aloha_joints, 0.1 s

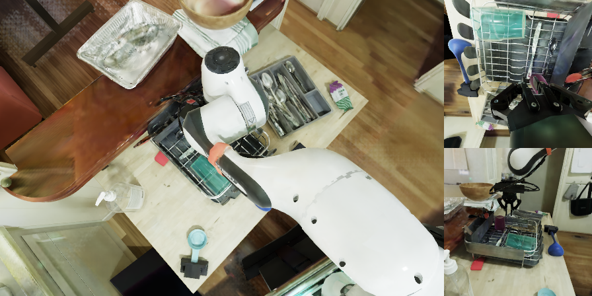R joints 22 32 -18 -91 11 124 69, 694 85 201, 3 1 -100, 94 35 3, 22. Camera 442 217 915, 23 -13 -97, -49 -87 0
[0.386, 0.564, -0.320, -1.595, 0.199, 2.159, 1.208, 0.26]

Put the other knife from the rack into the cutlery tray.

[0.416, 0.649, -0.316, -1.510, 0.229, 2.172, 1.337, 0.26]
